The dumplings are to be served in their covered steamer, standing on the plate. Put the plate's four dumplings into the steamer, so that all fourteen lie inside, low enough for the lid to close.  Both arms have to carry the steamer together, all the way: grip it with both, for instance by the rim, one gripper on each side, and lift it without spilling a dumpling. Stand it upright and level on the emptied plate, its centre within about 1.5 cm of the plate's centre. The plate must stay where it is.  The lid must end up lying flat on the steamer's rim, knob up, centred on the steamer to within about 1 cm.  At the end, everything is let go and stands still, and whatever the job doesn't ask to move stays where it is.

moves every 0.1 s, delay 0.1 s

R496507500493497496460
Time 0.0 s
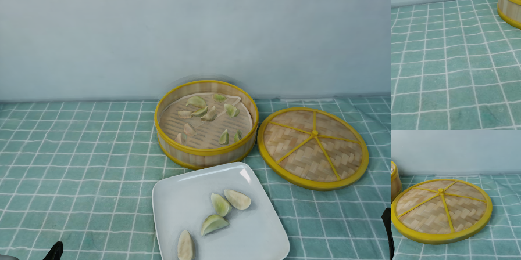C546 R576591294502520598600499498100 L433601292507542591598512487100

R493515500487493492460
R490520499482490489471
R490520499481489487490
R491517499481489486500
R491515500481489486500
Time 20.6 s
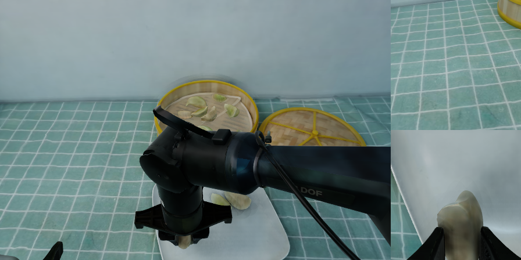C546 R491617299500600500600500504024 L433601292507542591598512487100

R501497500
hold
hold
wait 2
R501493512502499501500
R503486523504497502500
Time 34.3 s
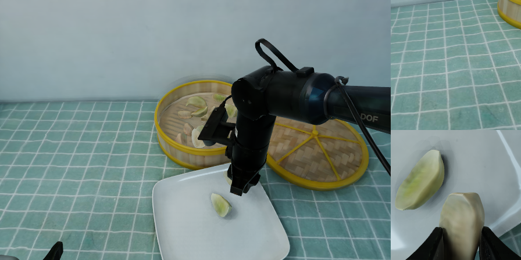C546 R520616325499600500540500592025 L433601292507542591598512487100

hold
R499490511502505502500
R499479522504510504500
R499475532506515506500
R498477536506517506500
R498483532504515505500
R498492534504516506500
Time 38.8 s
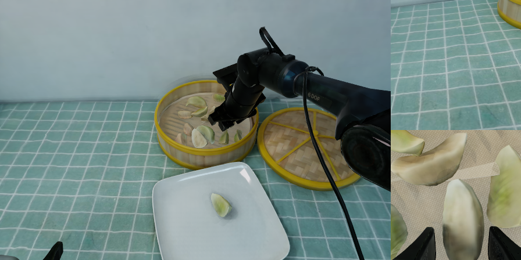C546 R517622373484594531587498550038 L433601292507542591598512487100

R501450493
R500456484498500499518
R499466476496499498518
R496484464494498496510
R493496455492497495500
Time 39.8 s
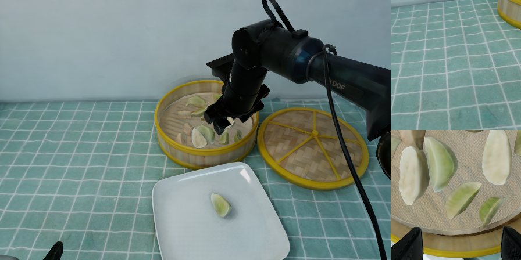C546 R515607355489597521585498552056 L433601292507542591598512487100

R493505452491497495500
R495505453491497495500
R495508452491497495500
R495510453492497496500
R496511456492498496500
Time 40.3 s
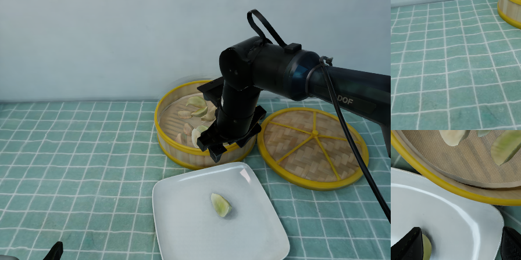C546 R512609338494599511583499555056 L433601292507542591598512487100

R497508468495498497500
R497506475496499498500
R497506477496499499500
R497506478496499499500
R497505480497499499500
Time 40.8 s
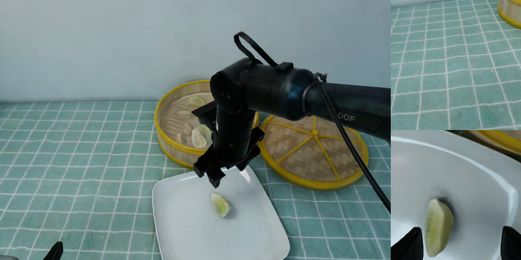C546 R511613327498600504583499556056 L433601292507542591598512487100

R496504482497499499500
R496503484497499500500
R497502485497499500500
R497502485
R497502485497499500500
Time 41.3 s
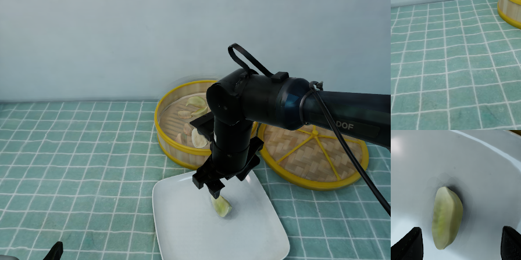C546 R511615323500600502582499557056 L433601292507542591598512487100

R497502486
R497501489
R498500491
R498499492
R498499492
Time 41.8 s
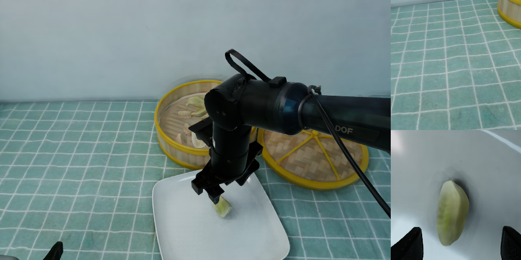C546 R510616321500600501582499558056 L433601292507542591598512487100

R498498492
R498498492
R498499494
R499500496
R500500498
hold
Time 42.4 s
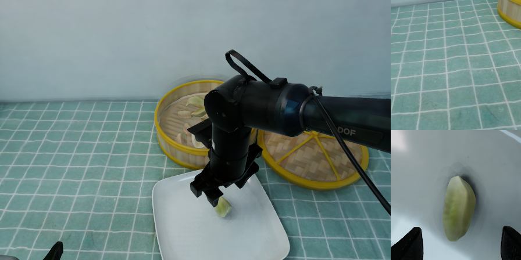C546 R510616320499600500582501558056 L433601292507542591598512487100

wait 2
R501508499500508499500
R501515498500515500500
R501522498500515500500
R499526500500512500500
R499528502500506500500
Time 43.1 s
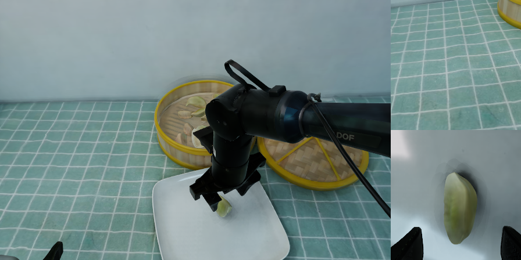C546 R510619318499600499589501546056 L433601292507542591598512487100

R499529502
R499525502
R499521502
R499514502501500500495
R500509502500500500495
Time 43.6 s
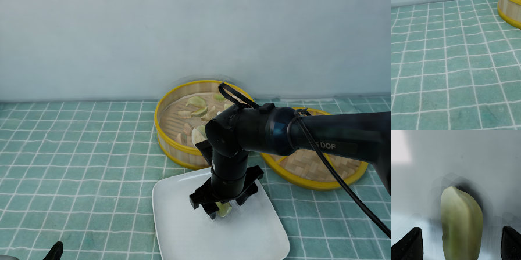C546 R510627318499600499590501543055 L433601292507542591598512487100

R500506502500500500492
R500505501500500499492
R500505501500499499492
R500505501500499499492
R500504502500499500492
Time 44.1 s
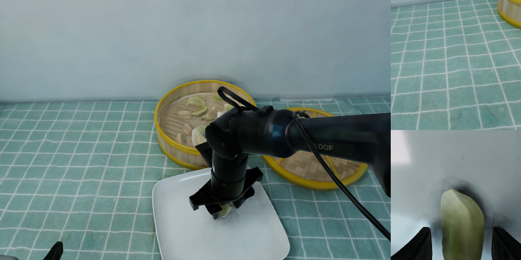C546 R510629318499600499590501543041 L433601292507542591598512487100

R500502502501500500492
R500501502501500500492
R500500501500500500492
R501500500500499499492
R501500500500500499492
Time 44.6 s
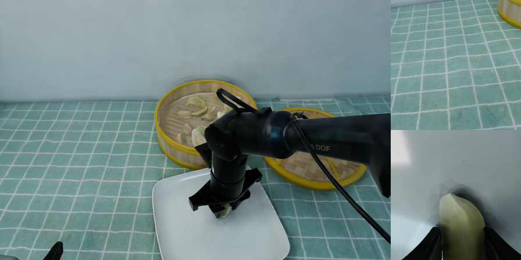C546 R510629318499600500590501543029 L433601292507542591598512487100

R501500500500500500495
R501500500500500500495
R501489500500500500506
R500477500
R500462504
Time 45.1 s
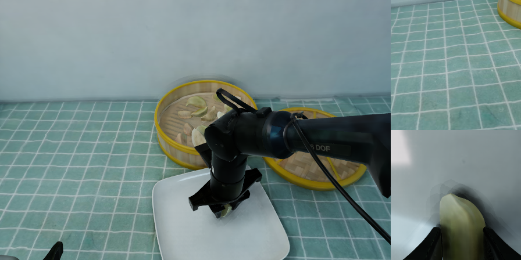C546 R509628318499600500590501543028 L433601292507542591598512487100

R500449508
R500460506
R502476503
R503490500
R503494500
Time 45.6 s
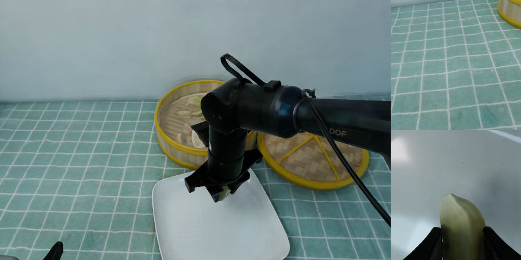C546 R508617320499600500590501543028 L433601292507542591598512487100

R502494501
R501494501
R500496500
R500497500
hold
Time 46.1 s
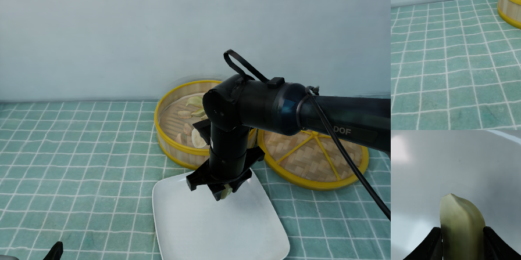C546 R509616321499600500590501543028 L433601292507542591598512487100

hold
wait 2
R494491511503499502500
R489481521506499504500
R490484519506499504500
R490486523506499503500
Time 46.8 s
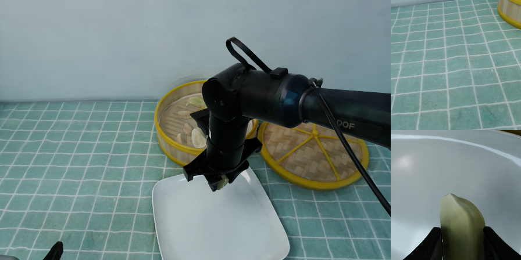C546 R507611324495600505590502544028 L433601292507542591598512487100

R489487527506499503500
R486485533508499504500
R485490537509498505500 L501503499494500500460
R484496539510498505500 L502507499488500500460
R484500540510498505500 L502508499484500500460
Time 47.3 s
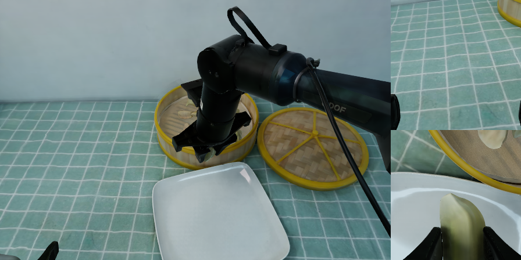C546 R501604336488598514589505545028 L433602292507544589598511486076

R482502542511498506500 L503507499483500499466
R480502544512498506500 L504506500483500499478
R480501544512498506500 L504505500483500498492
R480501544512498506500 L506502504482500498500
R480501545512498506500 L507498507482499498500
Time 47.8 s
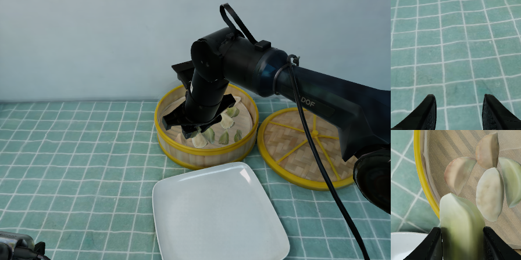C546 R494604351479594527588506548028 L433605292506563577598509484032

R480500544511499506500 L508496509482499499500
R481504542512499507500 L510490518482499499500
R481507540512498507500 L511486527481499500500
R485508532510498506500 L510486525485499500500
R488513523506499504500 L512488528487499500500
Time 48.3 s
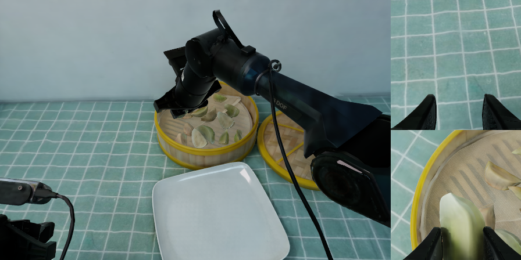C546 R487605367471587539586506550028 L436600299506580560599504484032

R491518516504500503500 L513490530487498500500
R491522513502500502500 L514489535487498501500
R493524509 L514490538489499501500
R495525506 L515492538491499501500
R496523505 L514494535492499501500
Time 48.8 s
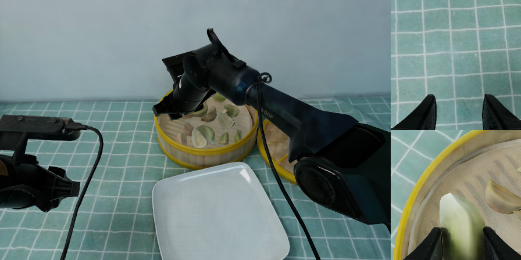C546 R485613372470586542586505551028 L442595313505589546599501486032

R496519504 L510497524494499501500
R497515503 L508499520495499501500
R497511502 L508501517496500501500
R498509502 L508500517496500501500
R498509502 L507500515497500501500
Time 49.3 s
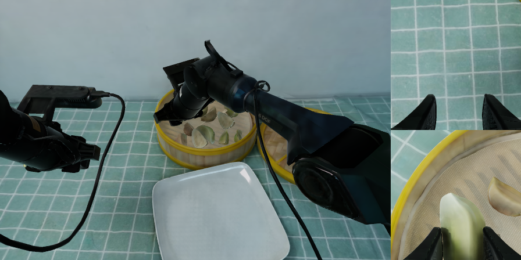C546 R485618373469585542586506551027 L446594324504591540599501488032

R498508502 L506500512
R498507502 L505501509497500501500
R498507502 L505501508
R498507502 L505501507
R498507502 L505501507
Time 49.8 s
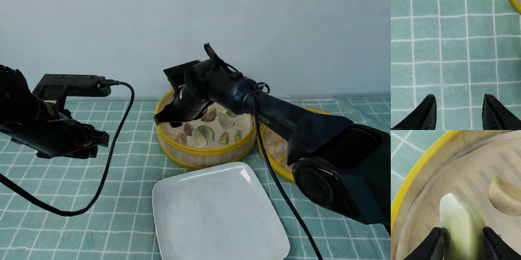C546 R485619373469585542586506551027 L447594329504592538599501488032

R498506502 L504501507498500500500
R498506502501500501514 L503501504
R498506502501500501513 L502501502
R498506502501500501508
R498504502
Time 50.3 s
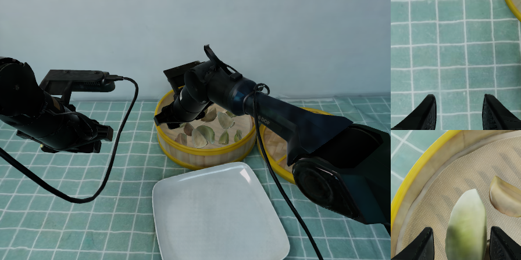C546 R485619373469585543586506551040 L448594331504592538599501488032

R499504501
R499503500
hold
hold
hold
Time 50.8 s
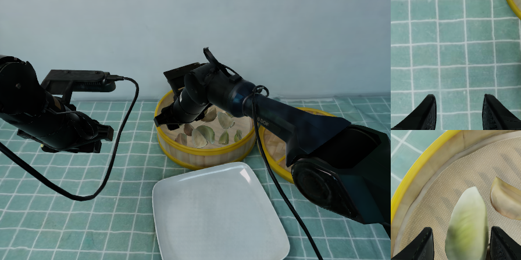C546 R484620373469585543586506551040 L448594331503593537599501488032

hold
hold
R500485499
R500471499
R505462499
R510459498
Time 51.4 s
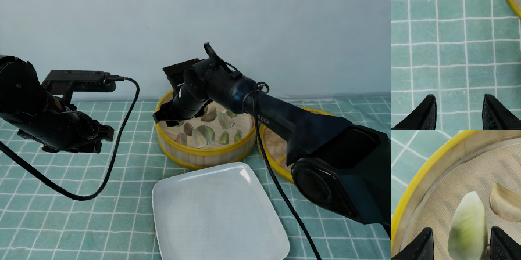C546 R484615374468584543586506551040 L448594331503593537599501488032

R523469499497505498495 L502503512
R533477501496510497495 L504507525499499500500
R542487503495514497493 L506509535
R548494503495515497495 L507510539500498500500
R548499503495514496500 L506509537
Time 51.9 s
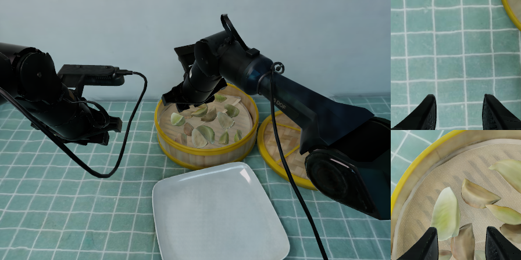C546 R493608374473587542590507543033 L450597339503594535599501488032

R548500504495514496500 L508509537501497500500
R547498504496514496500 L511508538501497499500
R546498502496514496500 L512508536500497499500
R548498502496514495500 L514508534
R549498502495514495500 L516509533499498500500
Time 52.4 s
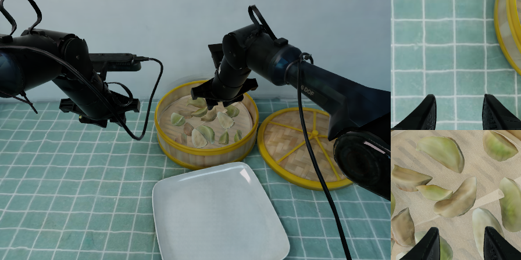C546 R510609376484590540597506525031 L455601355503594535600500491032

R548498501495513495500 L516509531
R549499501495514496500 L518509530500497500500
R547499500495514496500 L519508529
R544498500496513496500 L518507526
R533498499497509496500 L513505518499498501500
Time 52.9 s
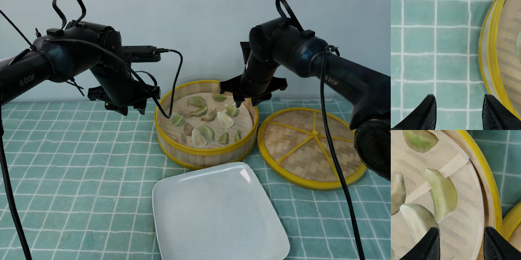C546 R528610377495593536600503507031 L463606368502594534600500494032

R520497498498505497500 L511503515
R510496497499503498500 L510502513
R506495497 L509502512
R505495497 L508502510
R505495497 L506502508500498500500
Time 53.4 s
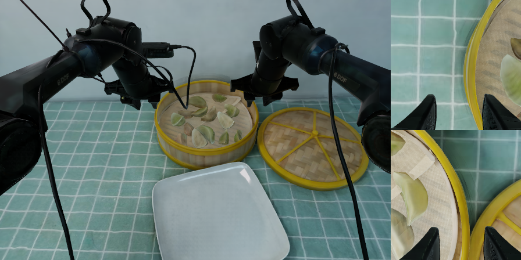C546 R533610378498594535600502501031 L468608374501594533600501495032

R505495497 L505501507
R504496498 L504500506
R503498499 L504500506
R502500499 L504500506
L503499505
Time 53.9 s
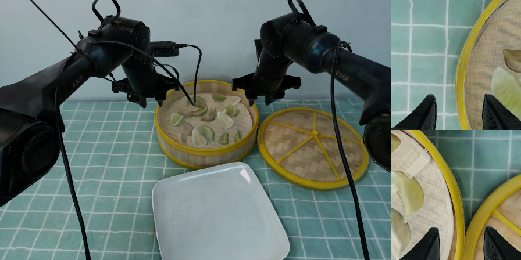C546 R534609377500594535600500500031 L471609377501594533600500496032

L501499503
L500498501
L499498500
L499498500
L499498500
L499498500
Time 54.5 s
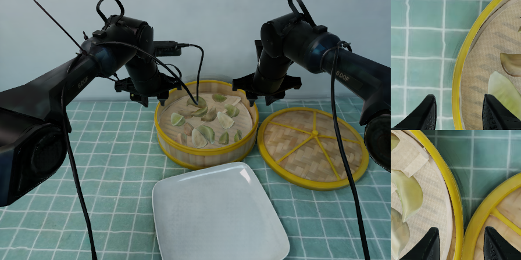C546 R534609377500594535600500500031 L472609378501594533600501496032

L499498500
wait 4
R499511500 L499510500
R499522501 L499521501
R498530502 L500530502
R498534503 L501533504
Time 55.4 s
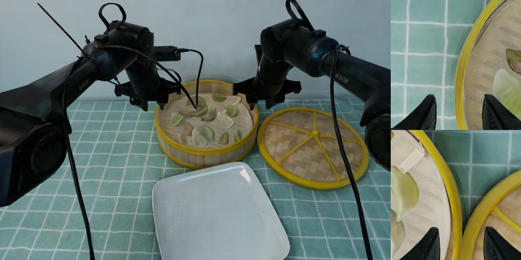C546 R535612376500594534600500500031 L471613378500595532600501496032

R498529503 L501527505
R498523503 L501522504
R498511502 L501510503
R498502502 L501502503
R498501502500499500469 L501500502501500499469
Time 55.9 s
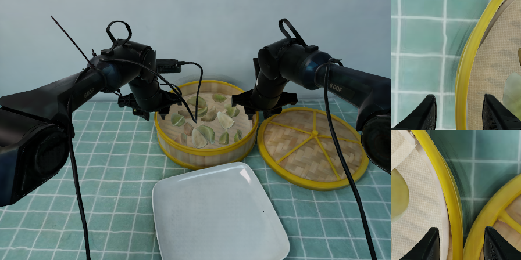C546 R535620377500594535600500500031 L471620378500595532600501497032

R498501501500499500469 L501500502501500499468
R498501501500499500484 L501501502501500499483
R500502502499500500494 L500501502500501500494
R500502501499500500494 L499501503500501500494
R500501501500500500494 L499501503500500500494
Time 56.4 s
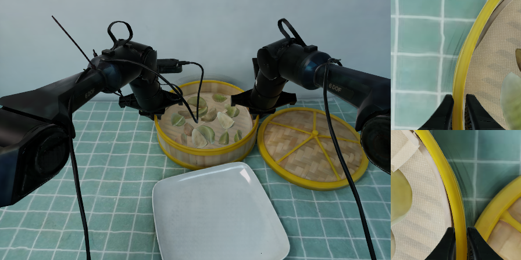C546 R534620377500594535600500500007 L472620378500595532600501497007

R500497502 L500496503
R500493502 L500491503
R500483503 L499482503
R499475504 L499474504
R499463504 L498462503
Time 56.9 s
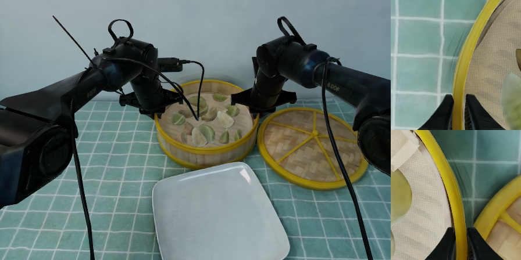C546 R534619377501594533600500500007 L472619378500595531600501497007

R499455503 L498454502
R499464503 L499463502
R499476503 L499475503503501499494
R499486504 L499484503503501499494
R499489504 L499487503503501499494
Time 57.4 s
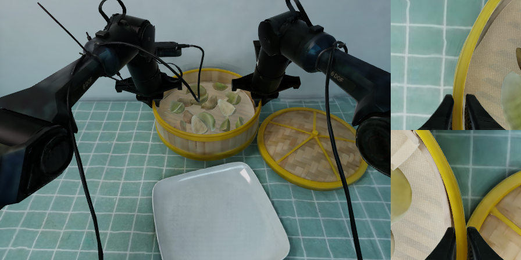C546 R534609377501595532600499500007 L472610378500595530600501497007

R499489503 L499488503503501500494
R499489503 L499488503503501500494
R499490503 L499488503503501499494
R499490503 L499489503
R499491503 L499490502
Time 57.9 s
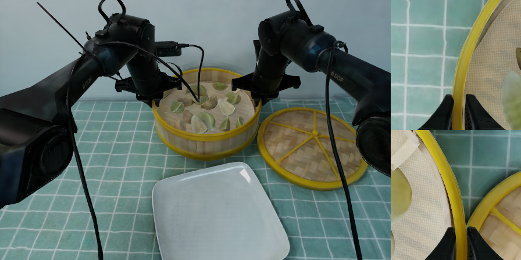C546 R534609377501595532600499500007 L472610378500595530600501497007

R499493503 L499492503
R500496503 L499495503
R500498503 L500497503
R500498503 L500498503
R500498503 L500498502
R500498503 L500498502
R500498503 L500499502
R500499503 L500499502
R500499502 L500499502
R500499502 L500499502
R500499502 L500499502
R500499502
R501499502
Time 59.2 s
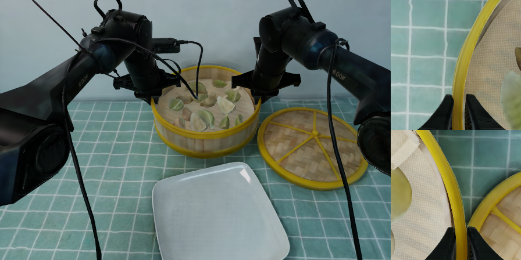C546 R534607377500595533600500500007 L471608378501595531600501496007

R500499503
R500499503
R500499502
R501497488 L502498486
R502496473 L502497471
R501497475 L502499473
R502502467498499498494 L502506464496500502494
R502506460496499497494 L502511457494499502494
R502507461496499497494 L502512457494499503494
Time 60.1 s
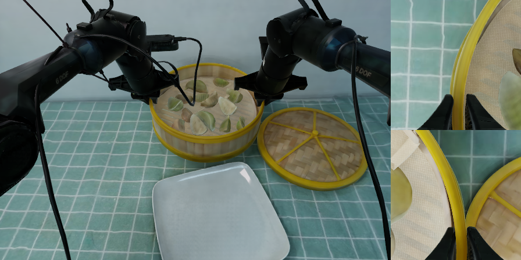C546 R534604368499593536600502499007 L472603370503593536600498496008

R502506458497499498494 L502512455494499503494
R502507455497499498494 L501512452495499503494
R502508459497499497494 L500513456495499503494
R502508458497499497494 L500514454495499502494
R502508456497499497494 L500514452495499503494
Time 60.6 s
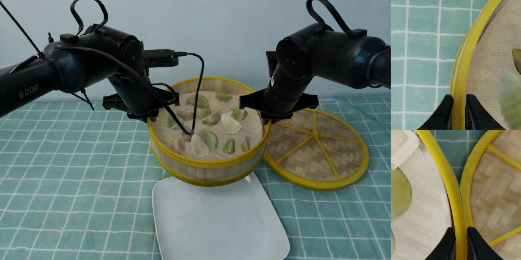C546 R535603355499593536600502499007 L473602357503593536600498496008

R502508459497499498494 L500514456494499503494
R503508458496499498494 L500513455494499503494
R503509455497499497494 L499513452495499503494
R502508459497498497494 L499514455495498503494
R502509457497499497494 L499514454495498503494
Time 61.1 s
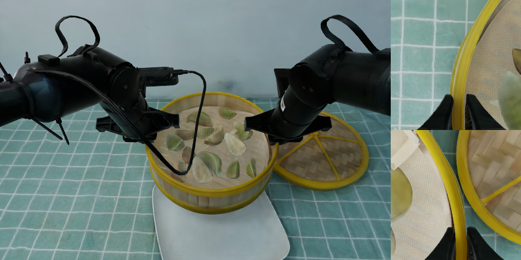C546 R535603338498593536600502499007 L473602340504593536600498496008

R503509455497499497494 L499514452495499504494
R502509459497499497494 L498513456495499504494
R502509457497499497494 L498513454495498504494
R502509457497498497494 L498513454495498504494
R502509461497499497494 L498513458495498504494
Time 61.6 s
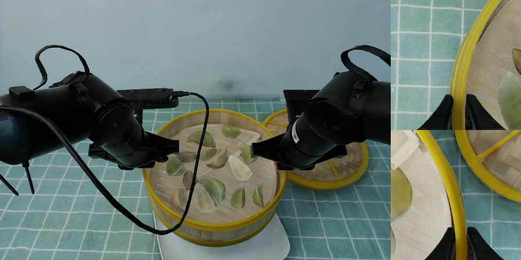C546 R536603325498593536600502499007 L474602327504593536600497496008

R502511467497499497494 L497516464495498504494
R501514471497498497494 L496519468495498504494
R501519478497498497494 L496524475495498504494
R501522485497498497494 L496526482495498504494
R501519490498499497494 L496524487496498504494
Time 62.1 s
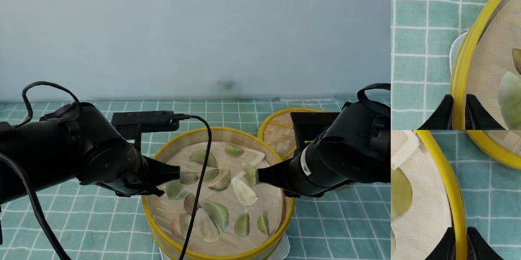C546 R536605315498594535600502499007 L474605317504593536600497496008

R501518493498498497494 L496523490496498504494
R501519494498498497494 L496523491495498504494
R501520494497498497494 L495524491495498505494
R501518495497498496494 L495523491495498505494
R501518495497498496494 L496523491495498504494
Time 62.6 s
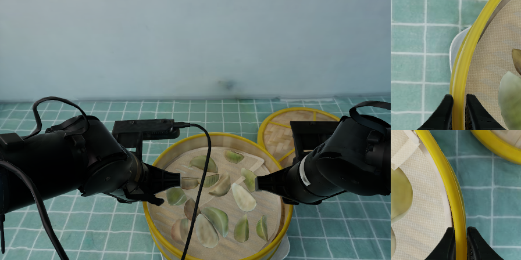C546 R536608314498593536600503498007 L474608317505593536600497495008

R501518495497498496494 L496523491495498504494
R501518494497498496494 L496523491495498505494
R501515494497498497494 L496520491495498505494
R501513494497498497494 L496517491495498505494
R501512493497498496494 L496517490495498505494
